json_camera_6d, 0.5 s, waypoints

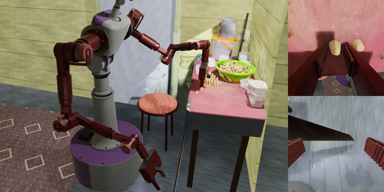R 92 472 1395, 48 84 25, -34 44 -83, 92. L 411 -79 1788, 0 88 47, -33 45 -83, 25. Base. Head 47 47. Camera 804, 0 -88 -48
{"right": {"position": [0.092, 0.472, 1.395], "rotation": [0.810, -0.315, -0.494, -0.336, 0.441, -0.832], "gripper": 0.092}, "left": {"position": [0.411, -0.079, 1.788], "rotation": [0.945, 0.153, -0.290, -0.328, 0.447, -0.832], "gripper": 0.025}, "base": [0.000, 0.000, 0.000], "head": [0.822, 0.824]}

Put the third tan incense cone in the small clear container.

{"right": {"position": [0.091, 0.472, 1.395], "rotation": [0.810, -0.316, -0.494, -0.336, 0.441, -0.832], "gripper": 0.092}, "left": {"position": [0.411, -0.079, 1.788], "rotation": [0.945, 0.152, -0.289, -0.326, 0.444, -0.835], "gripper": 0.016}, "base": [0.000, 0.000, 0.000], "head": [0.819, 0.822]}
